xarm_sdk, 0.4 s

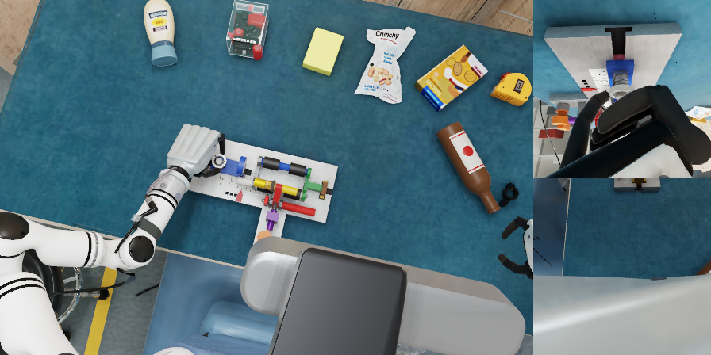R 335 -420 191, 4 57 -82, 100 -6 1, 29, tips -31 79 135, -35 123 134, -30 80 72, -46 83 67, -64 89 60. L 417 152 60, 0 -65 -76, 100 -5 4, 30, tips 34 77 134, 39 124 133, 32 81 71, 49 85 65, 65 90 57. Camera 194 1 1125, 19 4 -98, 20 -98 0
right.set_servo_cartesian([335.5, -420.5, 191.5, 179.4, -35.2, 86.8])
right.set_gripper_position(257)
right.move_thumb(-30.8, 79.3, 134.9)
right.move_index(-35.2, 122.7, 134.0)
right.move_middle(-29.5, 80.0, 72.2)
right.move_ring(-46.4, 83.4, 66.5)
right.move_little(-63.7, 88.9, 60.0)
left.set_servo_cartesian([416.5, 152.5, 60.2, 177.1, 40.1, 85.5])
left.set_gripper_position(268)
left.move_thumb(34.3, 77.2, 134.4)
left.move_index(39.0, 123.5, 132.6)
left.move_middle(32.0, 80.5, 71.3)
left.move_ring(49.2, 85.4, 65.3)
left.move_little(65.4, 90.0, 57.3)

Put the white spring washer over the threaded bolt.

right.set_servo_cartesian([335.4, -420.5, 191.4, 179.5, -35.2, 86.8])
right.set_gripper_position(268)
right.move_thumb(-30.8, 79.8, 134.7)
right.move_index(-35.1, 122.6, 133.9)
left.set_servo_cartesian([414.0, 153.6, 59.4, 177.1, 40.1, 85.4])
left.set_gripper_position(0)
left.move_thumb(34.3, 76.9, 134.5)
left.move_index(39.0, 123.4, 132.6)
left.move_ring(49.1, 85.4, 65.2)
